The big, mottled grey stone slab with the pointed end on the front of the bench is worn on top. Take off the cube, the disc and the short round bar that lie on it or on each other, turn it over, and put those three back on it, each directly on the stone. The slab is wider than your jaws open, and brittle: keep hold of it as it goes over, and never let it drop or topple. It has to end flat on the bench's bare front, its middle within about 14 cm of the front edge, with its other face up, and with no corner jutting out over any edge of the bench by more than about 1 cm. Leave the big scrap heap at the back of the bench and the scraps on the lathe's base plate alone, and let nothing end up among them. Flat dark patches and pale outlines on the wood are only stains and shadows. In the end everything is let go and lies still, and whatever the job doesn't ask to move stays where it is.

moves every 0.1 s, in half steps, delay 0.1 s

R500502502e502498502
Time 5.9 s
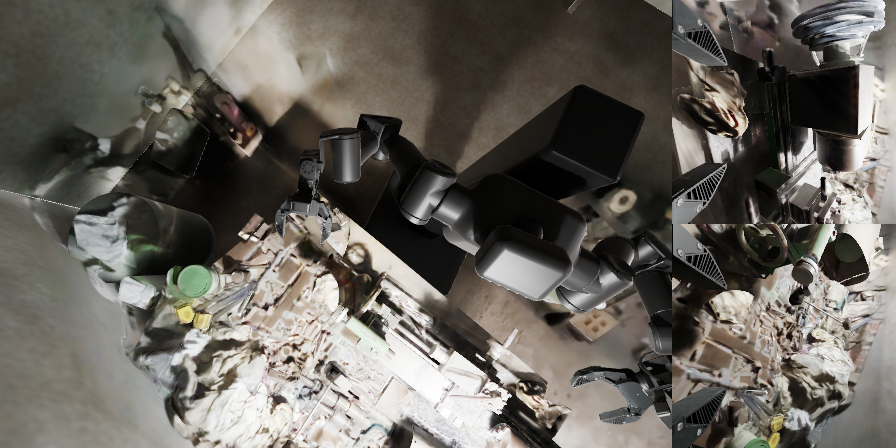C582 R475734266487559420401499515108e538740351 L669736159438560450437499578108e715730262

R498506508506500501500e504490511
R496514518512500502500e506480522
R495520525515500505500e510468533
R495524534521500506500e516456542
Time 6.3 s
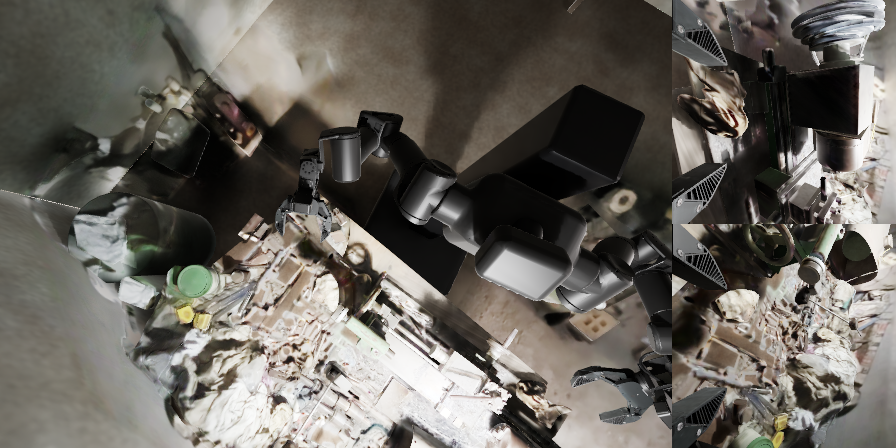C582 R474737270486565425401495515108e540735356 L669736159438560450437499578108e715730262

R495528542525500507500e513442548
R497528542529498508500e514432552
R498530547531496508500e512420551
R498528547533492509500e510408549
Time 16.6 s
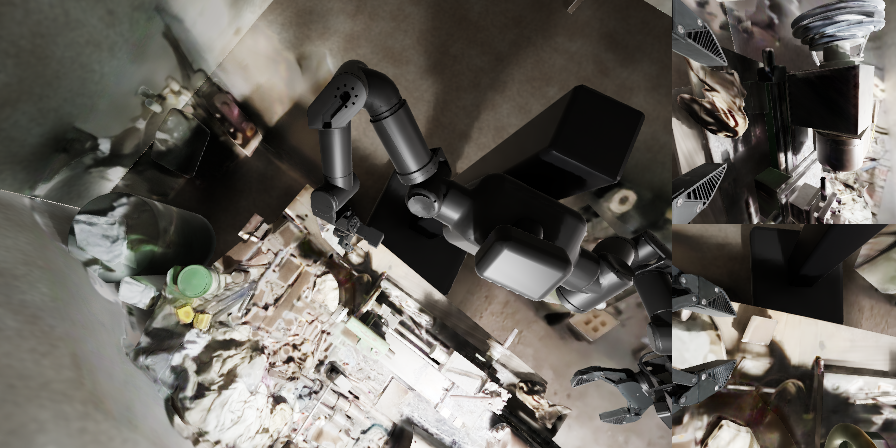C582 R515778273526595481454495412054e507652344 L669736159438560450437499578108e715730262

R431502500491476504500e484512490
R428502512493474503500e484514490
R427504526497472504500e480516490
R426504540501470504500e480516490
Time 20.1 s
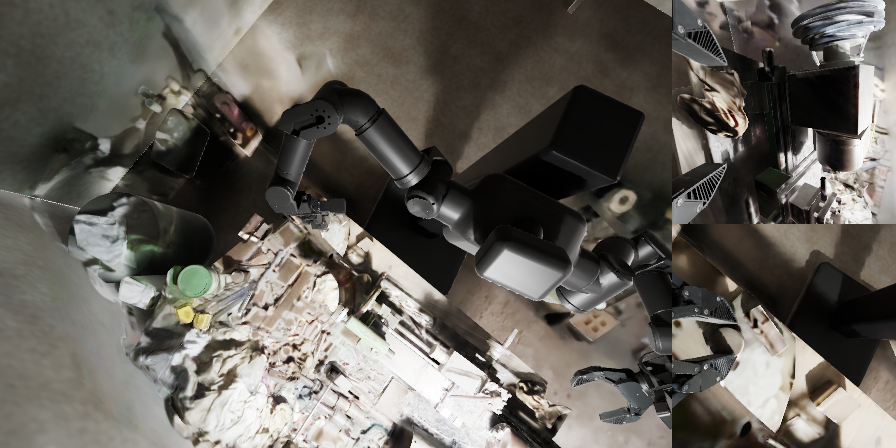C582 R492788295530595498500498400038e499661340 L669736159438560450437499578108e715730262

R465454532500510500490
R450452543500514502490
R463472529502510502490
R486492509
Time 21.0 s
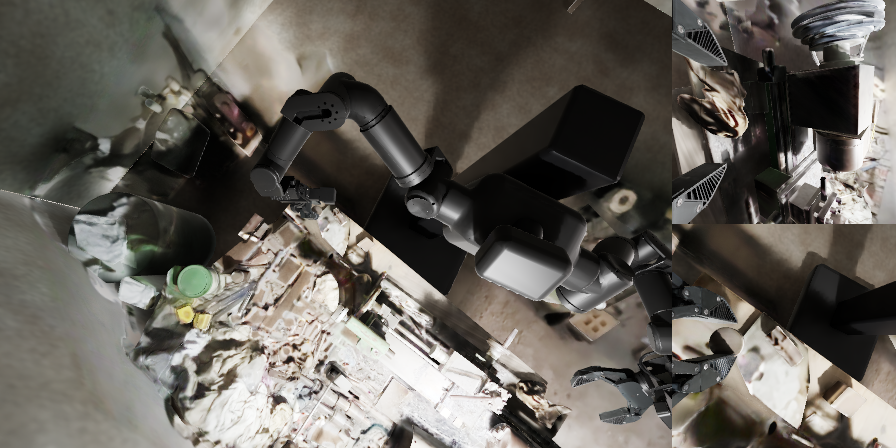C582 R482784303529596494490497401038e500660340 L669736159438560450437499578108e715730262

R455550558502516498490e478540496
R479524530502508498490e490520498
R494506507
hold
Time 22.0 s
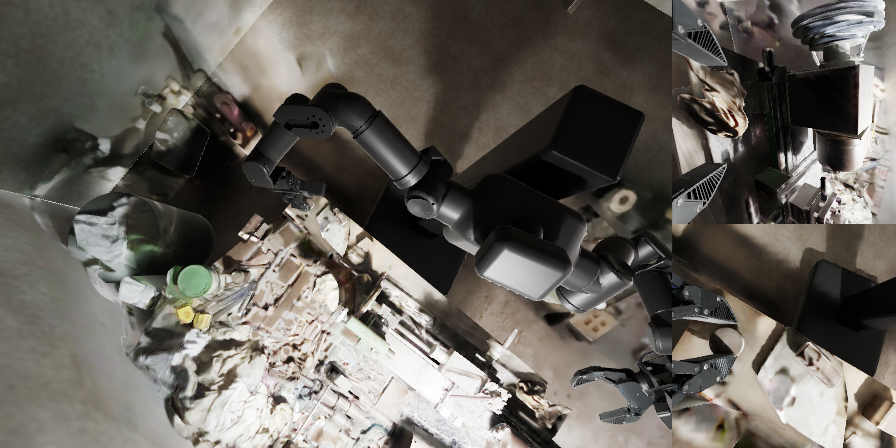C582 R476793310529595493483498402038e496667339 L669736159438560450437499578108e715730262

R498512500500500502514
R500504500500500502514
R500500500500500500511
R498498502500500500505
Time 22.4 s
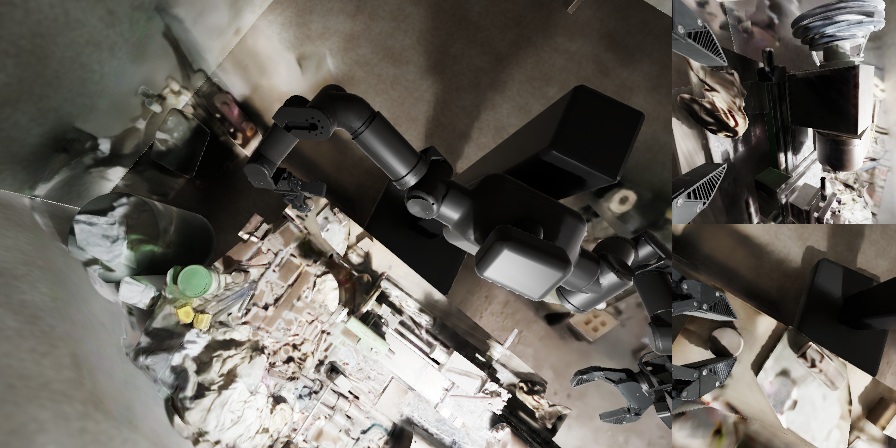C582 R476795310529595493483498402050e496668339 L669736159438560450437499578108e715730262

hold
hold
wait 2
R507478497500504500500
R515454495500508500500
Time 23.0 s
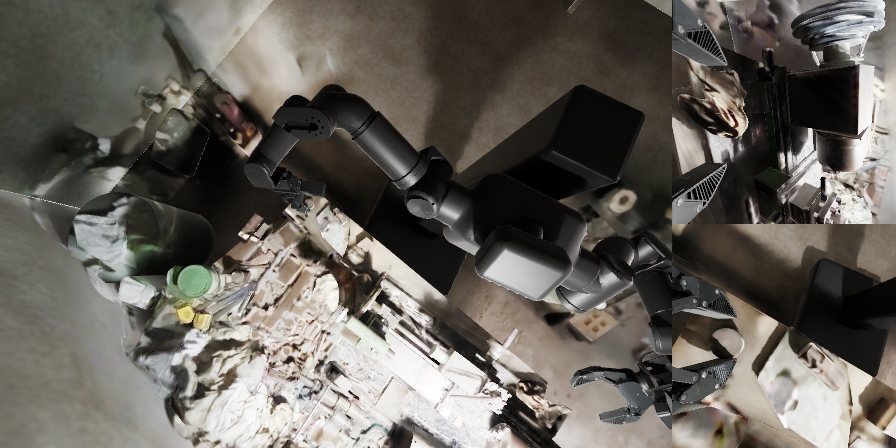C582 R478792310529595492481498402051e498664340 L669736159438560450437499578108e715730262

R537444491502516500493
R554444485502524500493
R542468494502514498494
R515492505
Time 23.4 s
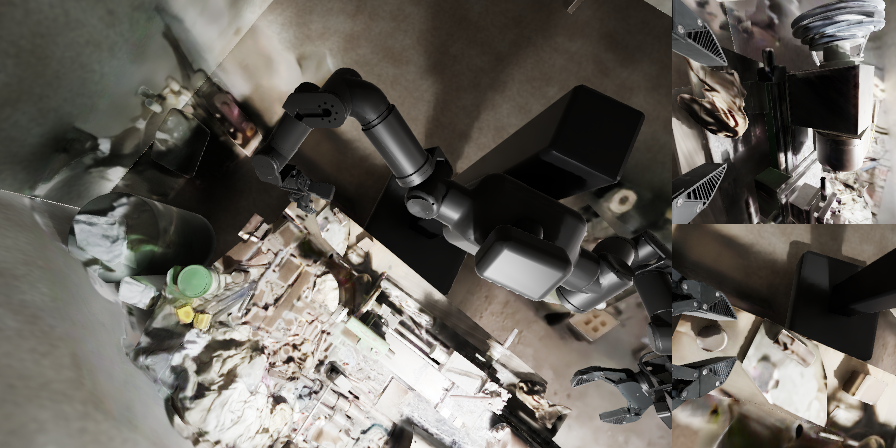C582 R484783307528596489470498405045e503656342 L669736159438560450437499578108e715730262

R503500505
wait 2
R507498495498508500500e506492501
R525488479496528499500e518472500
R545478469495552497500e535448497
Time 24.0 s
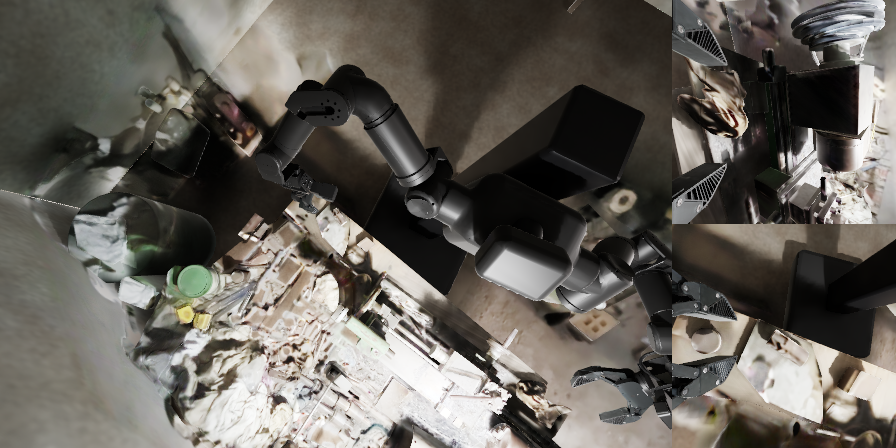C582 R486782305526595485460497408044e506651341 L669736159438560450437499578108e715730262

R560476478499566496500e547434491
R564480497507570495500e552432486
R561484511511560496500e546442485
R544490513509538498500e531462488
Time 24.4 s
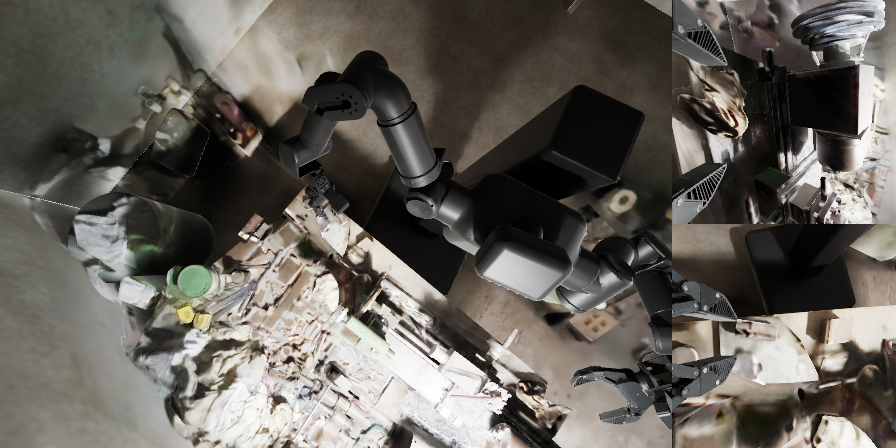C582 R497778302518595476422499438044e514641340 L669736159438560450437499578108e715730262

R521496508504514499500e513486495
R505500503
hold
hold
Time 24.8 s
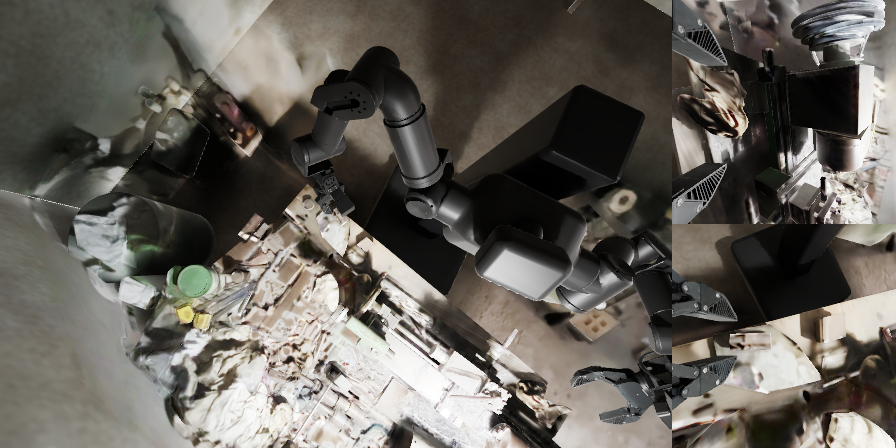C582 R500778303518596477418501443044e517638339 L669736159438560450437499578108e715730262

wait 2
R504506493
R509514486
R512514482498498498500
R514514482
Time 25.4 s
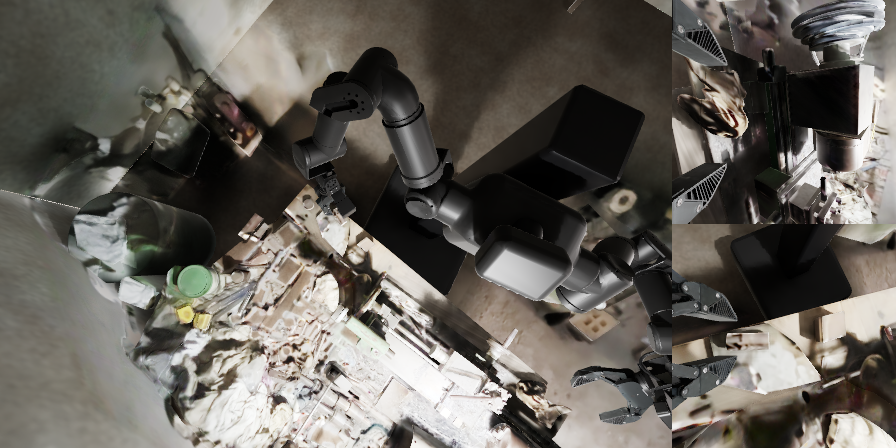C582 R501780301518596477418501443044e515639339 L669736159438560450437499578108e715730262

R514518482
R514514482
R511516486
R509522488500498500500
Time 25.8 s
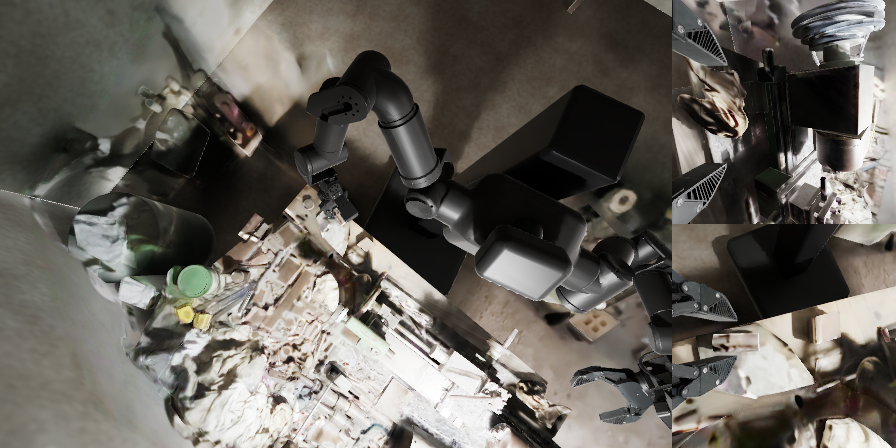C582 R503783299518596477418501443044e512642339 L669736159438560450437499578108e715730262

R508524489
R506524493
R503526496
R502528498
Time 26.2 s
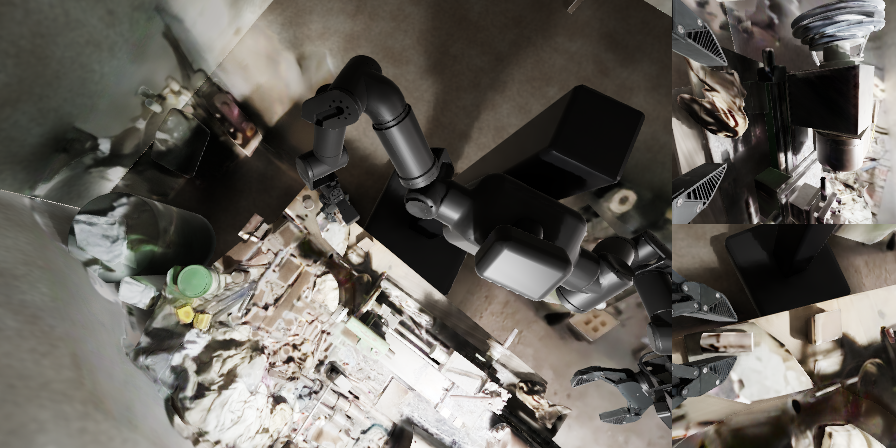C582 R504788297518596477418501442044e509645339 L669736159438560450437499578108e715730262

R502516500500498500470
R502506500500498500470
R498502502500500500478e502504509
R500500500500500500488e502504509
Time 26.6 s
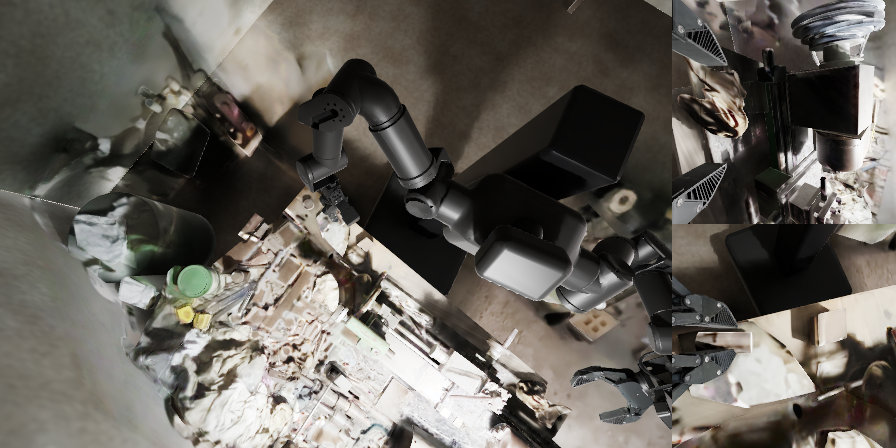C582 R504790297518596477419501442027e507647339 L669736159438560450437499578108e715730262

R500502500500500500488
R500502502500500500488
R503482495
R505464487500498500490
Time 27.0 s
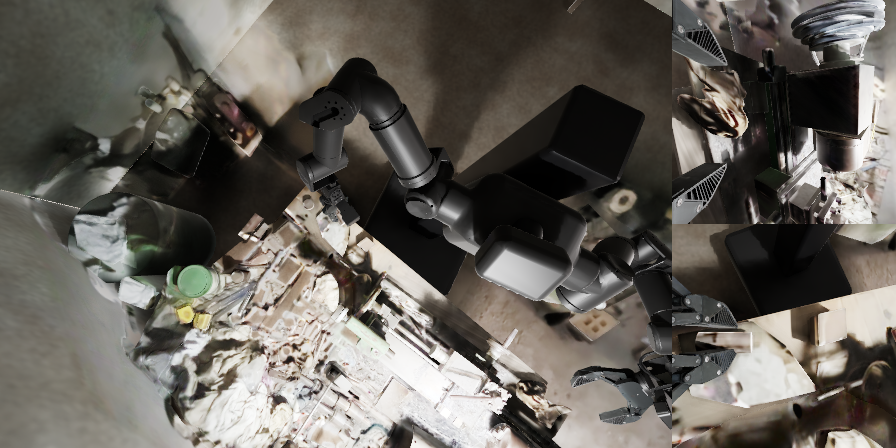C582 R505789297518596477419501442027e509646340 L669736159438560450437499578108e715730262

R514452464498492500490
R521450447498488500490
R525450440498486502490
R522450441498486502490
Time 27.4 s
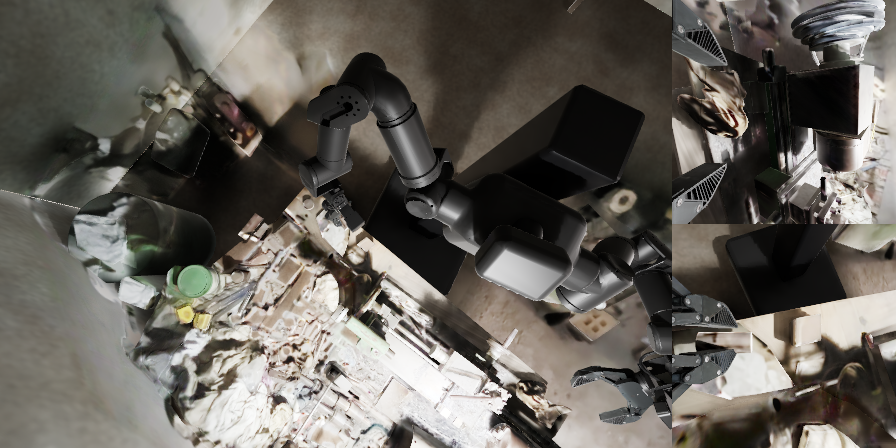C582 R508779289520596478423502436027e513641339 L669736159438560450437499578108e715730262

R514468464498492502490
R503488486
R498498498
R499498496
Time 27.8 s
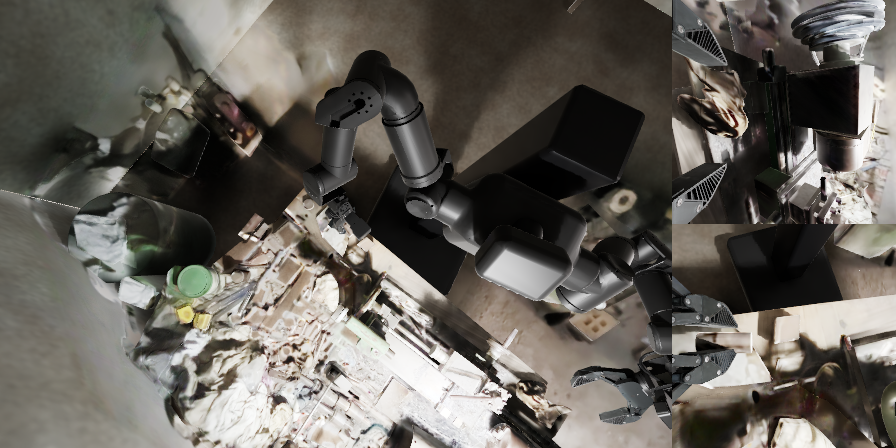C582 R510776285520596479425501434027e515638338 L669736159438560450437499578108e715730262

R499498496
R499498496
hold
hold
R503502495e496504501
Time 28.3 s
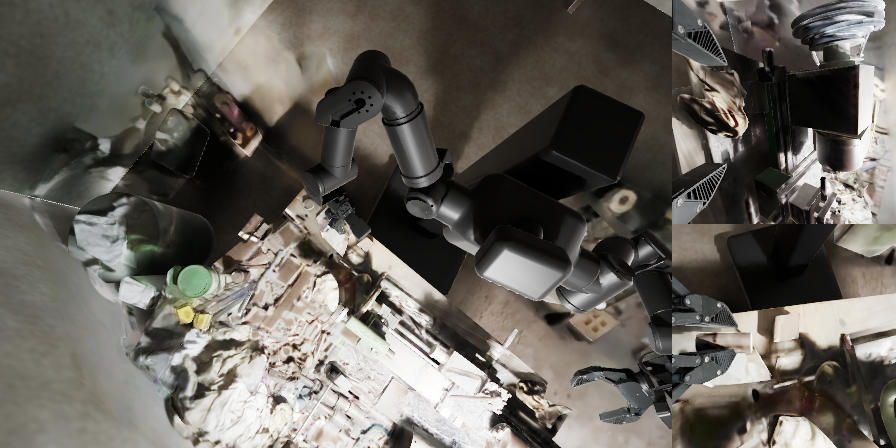C582 R510776285520596478425500434027e514639338 L669736159438560450437499578108e715730262

R506508481500498498490e483516503
R514516462500494498490e467534503
R520520443500492498490e454550505
R529520428498490498490e444564503
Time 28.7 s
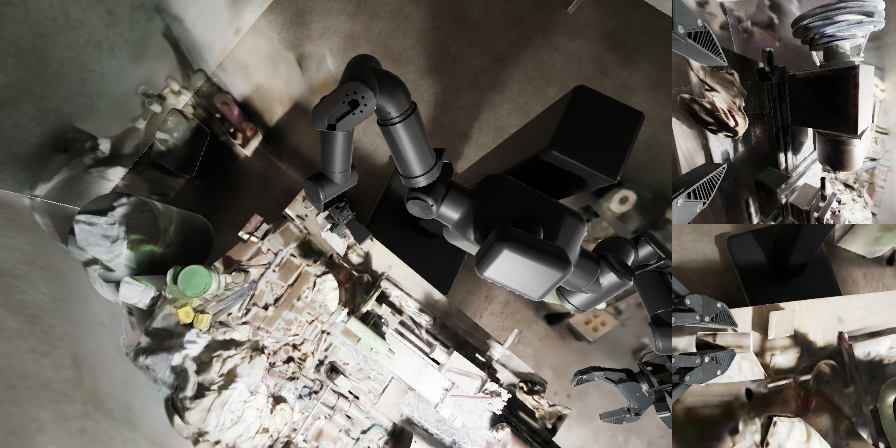C582 R512779279521596480426502432027e509645338 L669736159438560450437499578108e715730262

R535514419498488500490e441574498
R542506417498488498490e440580492
R544498415496488499490e446582487
R543492423494488501490e451578482
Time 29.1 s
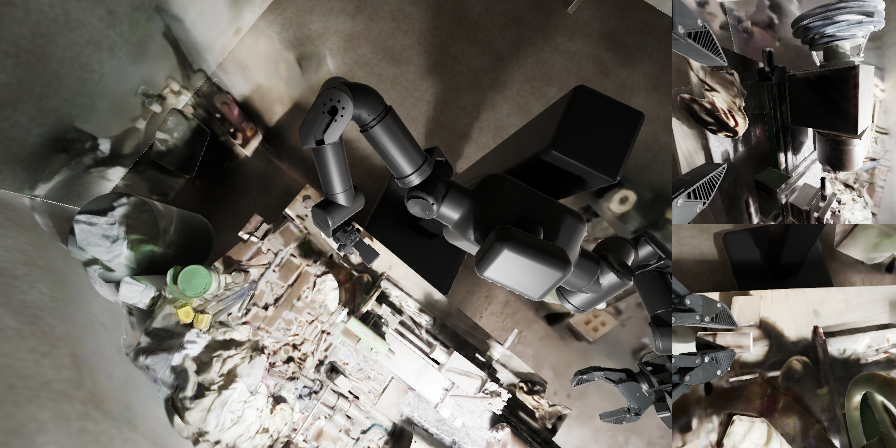C582 R519781264522596483431503428027e498660337 L669736159438560450437499578108e715730262

R540486433494488501490e461572480
R533484448496492501490e468562479
R525484458496494501490e477548481
R516488473e486530487
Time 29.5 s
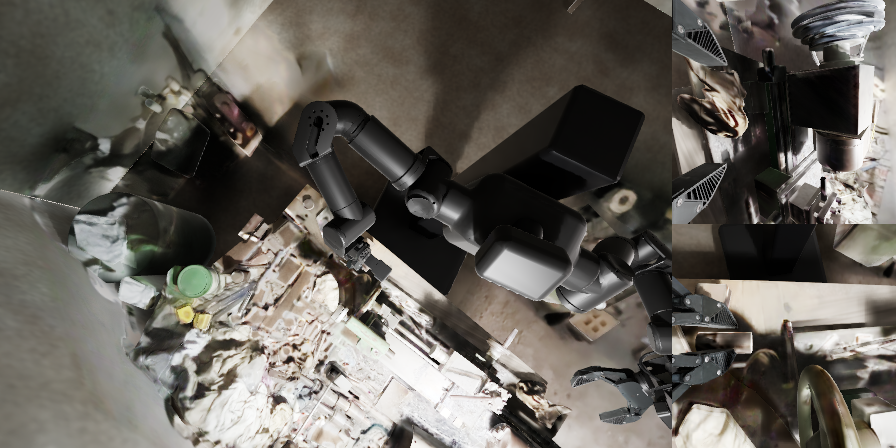C582 R525779253523596481435500424027e491671334 L669736159438560450437499578108e715730262

R507494487e495512495
R503498496
hold
hold
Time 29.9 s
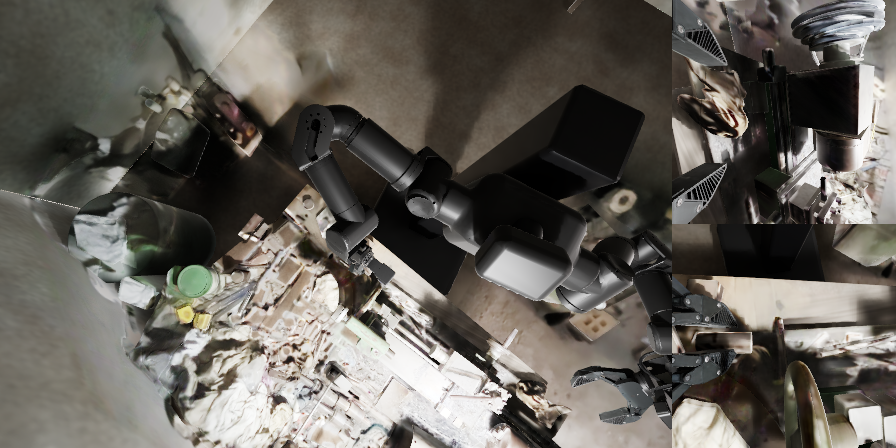C582 R526778252522596481436500423027e490675332 L669736159438560450437499578108e715730262

hold
R502512500
R502522498
R502530500
R500530500
R502530502
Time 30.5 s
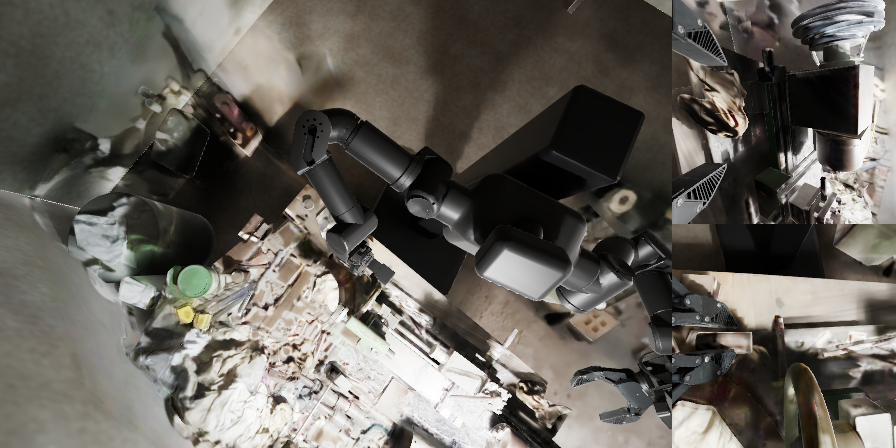C582 R526783251523595480436499423027e489678331 L669736159438560450437499578108e715730262

R502530502
R502532502
R502530502
R502526502
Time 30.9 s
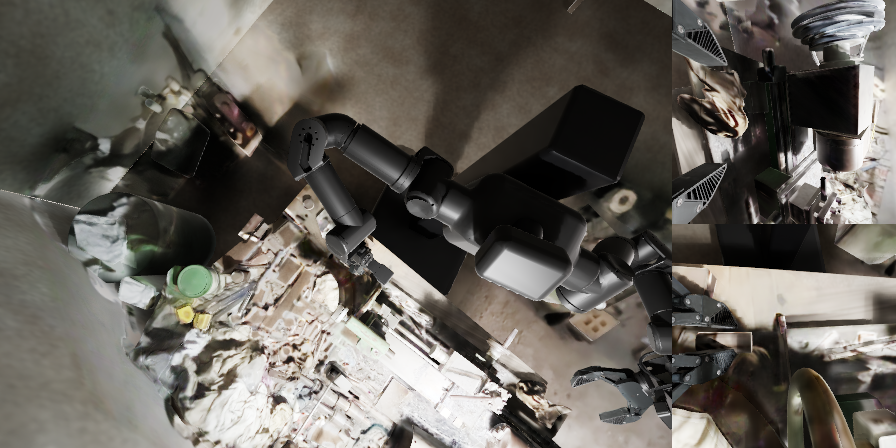C582 R527789251523595481436500423027e488682330 L669736159438560450437499578108e715730262

R500524502
R500514500500500500514
R502506500500500498513
R500502500500500500511
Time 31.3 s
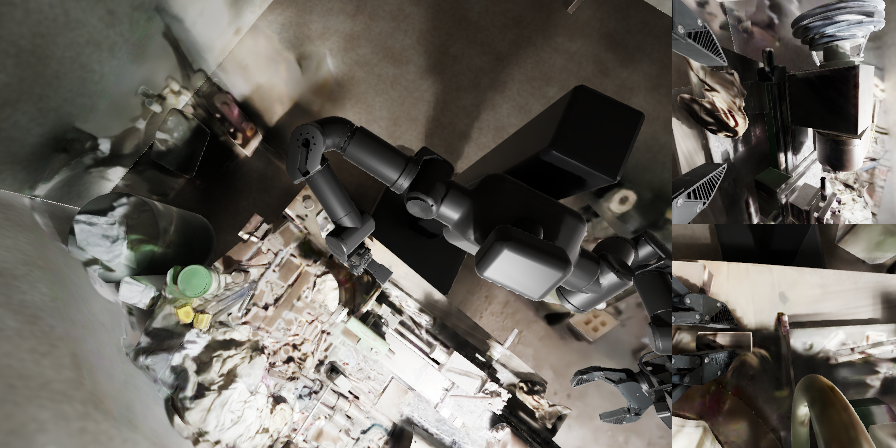C582 R527791251523595481436500423036e487684329 L669736159438560450437499578108e715730262

R498502502
hold
hold
hold
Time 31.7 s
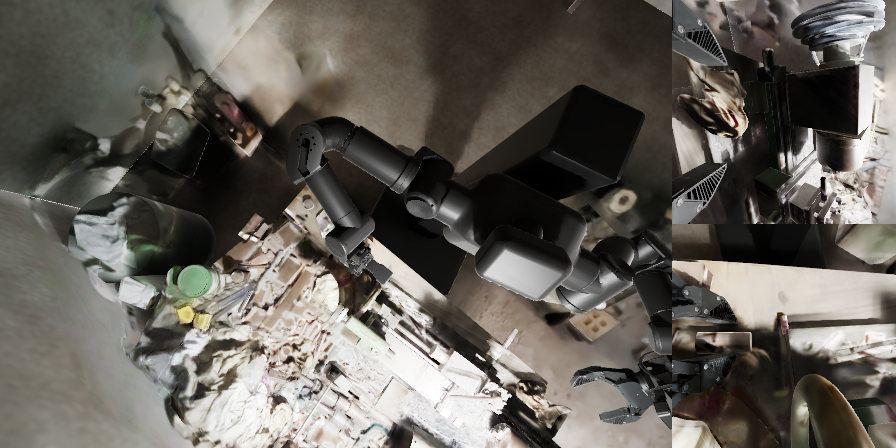C582 R527791252523595481436500423039e488680331 L669736159438560450437499578108e715730262

hold
R495474505500498500500
R490448508500496500500
R457438520500484502479
R434440531500472502479
R443470529501484504484
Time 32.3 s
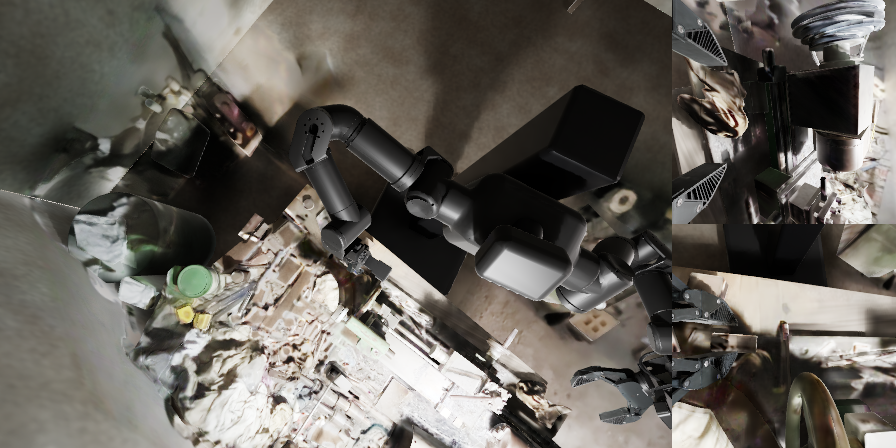C582 R521780255527595484447500415023e491671333 L669736159438560450437499578108e715730262

R475492511501498504494
hold
hold
hold
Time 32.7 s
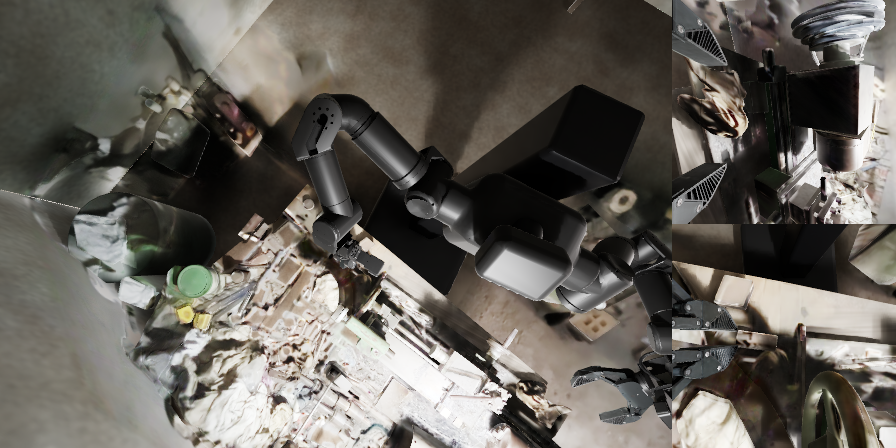C582 R518779257525596484448500415018e494664335 L669736159438560450437499578108e715730262

hold
R497498495498500500500e502498500
R489496483493494503500e500498500
R478492469486486507500e500498500
R470488457481478512500e500498500
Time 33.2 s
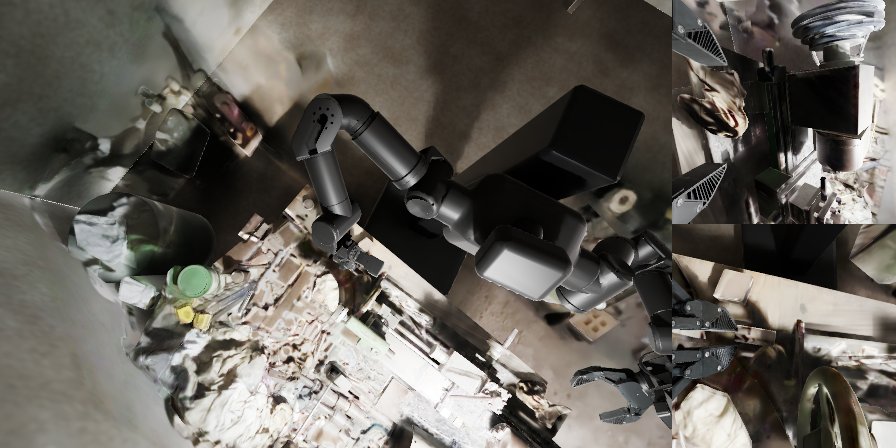C582 R516777251523595479455491411018e494664335 L669736159438560450437499578108e715730262

R467486454479472514500e500498498
R468484457476464516500e500498498
R468486465478458520500e500498498
R470492479481454521500e498498498
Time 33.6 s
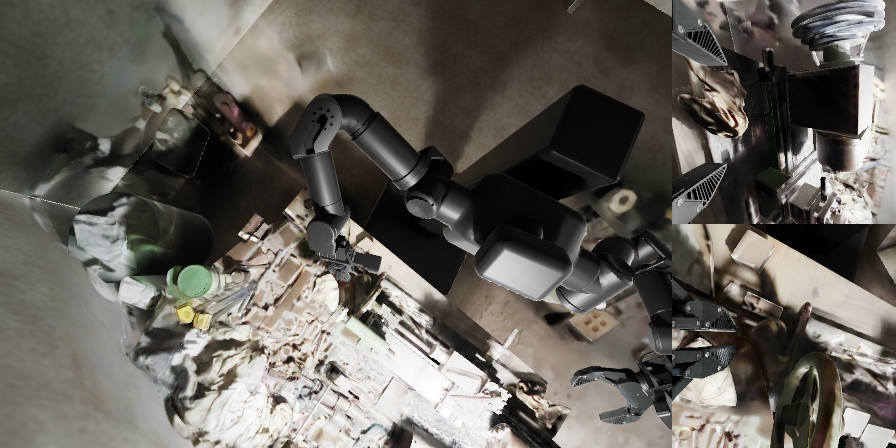C582 R510774242519593468485471405018e494664335 L669736159438560450437499578108e715730262

R473498494487450522500e499500496
R470506514493448523500e499500496
R472514535499444522500e498500498
R466524556506446522500e499500496
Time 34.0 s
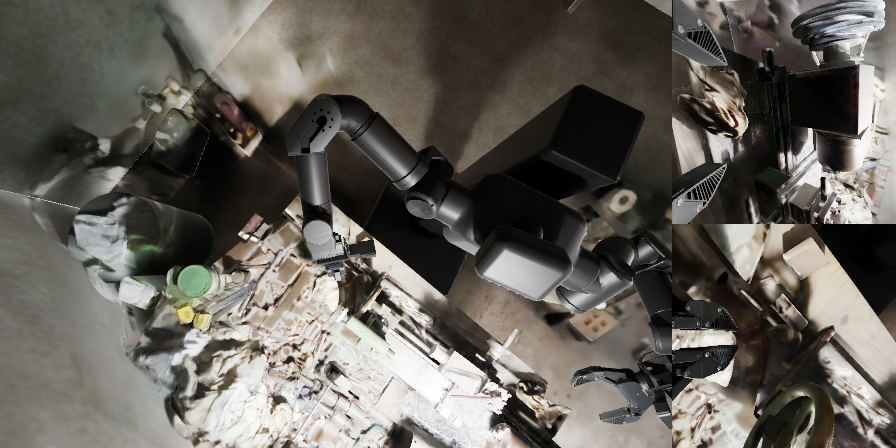C582 R505775245516594470525467409018e494664334 L669736159438560450437499578108e715730262

R459530569512450521500e499500496
R455530580516454520500e499500496
R452528584519460518500e498500498
R451524580519466516500e498500498
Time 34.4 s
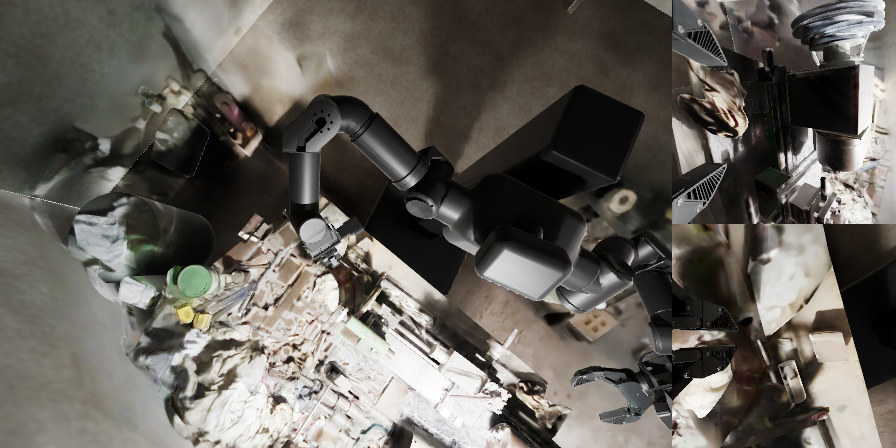C582 R495781264509599488562485423018e494664334 L669736159438560450437499578108e715730262

R454518572518474512500e498500498
R464512554514482509500e498500498
R479506532509490506500e498500498
R491504512e500500500
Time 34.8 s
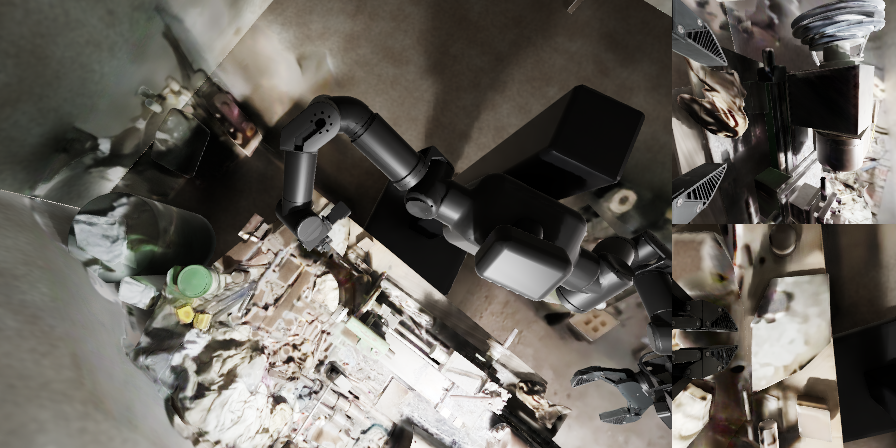C582 R489784273504600497571495430018e494664333 L669736159438560450437499578108e715730262

R497502504
hold
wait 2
R500512502
R500524502
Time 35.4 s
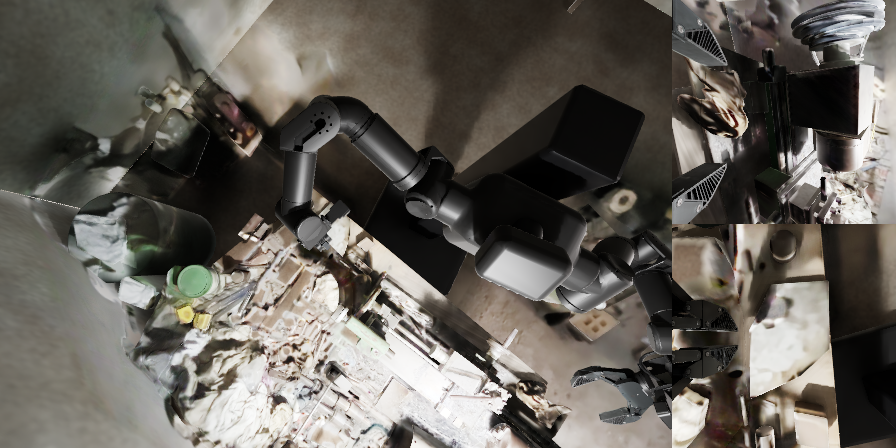C582 R489784273503600497572496430018e493665333 L669736159438560450437499578108e715730262

R502522500
R502524500
R500528502
R504520503
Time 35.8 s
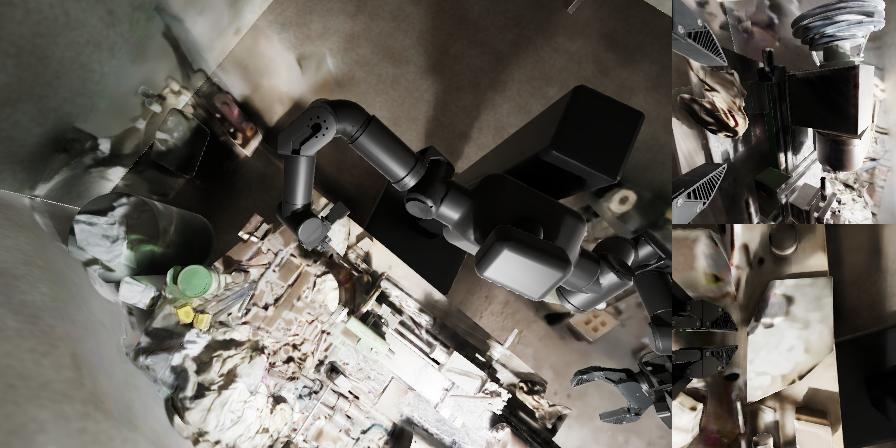C582 R489790273503600498572496430018e492668332 L669736159438560450437499578108e715730262

R504516503
R502518500
R504520503
R504520503
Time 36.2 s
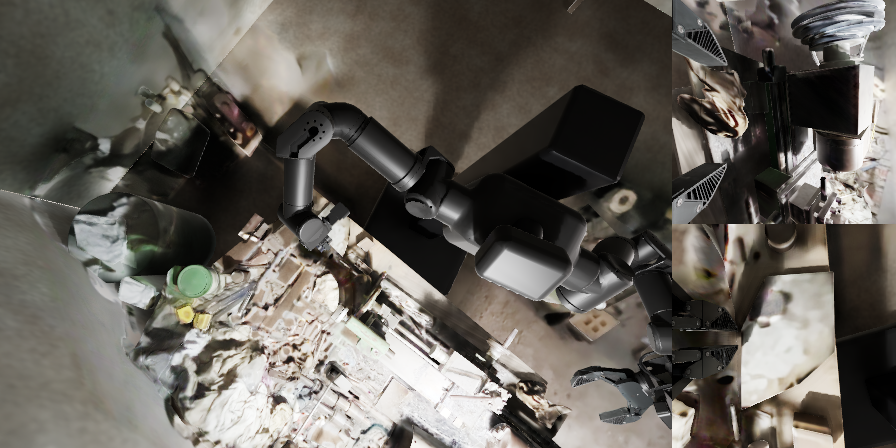C582 R490793273503600498572496431018e491669332 L669736159438560450437499578108e715730262

R510512510
R517506518
R519502524
R522500531e511486515
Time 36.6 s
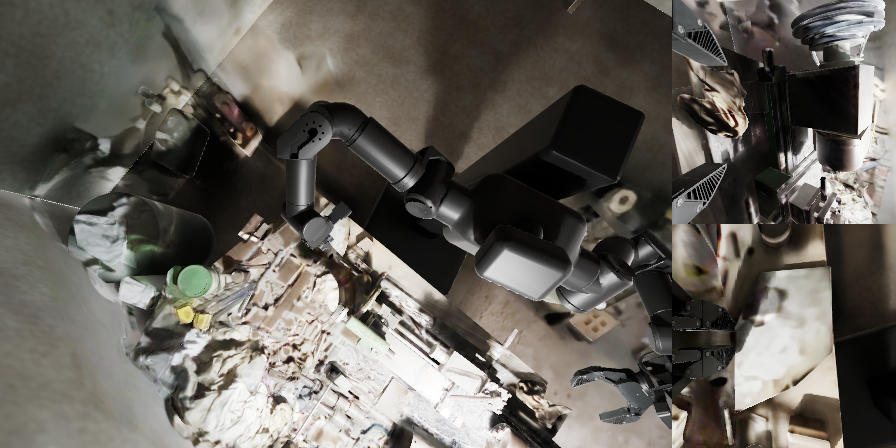C582 R491794274502600496571496430018e492669333 L669736159438560450437499578108e715730262

R527502536e511486515
R528502532
R528502530
R530502533
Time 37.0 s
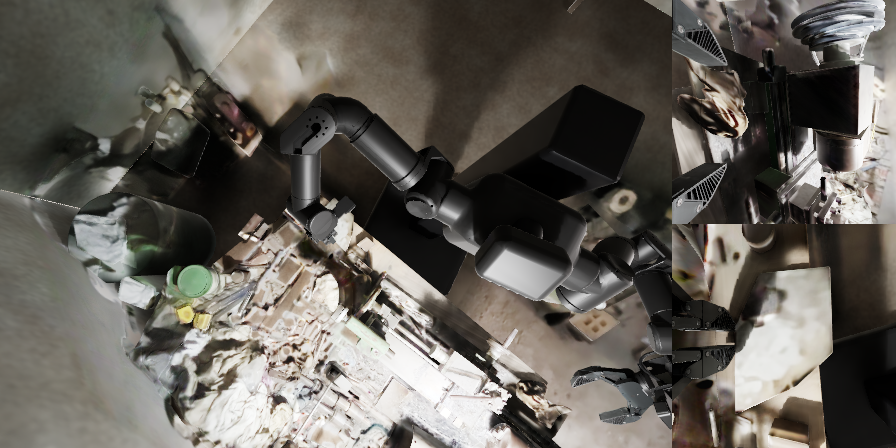C582 R494794279502600496571496430018e494665335 L669736159438560450437499578108e715730262

R525498526
R522494523
R511478508496502497500
R502464500493506496500
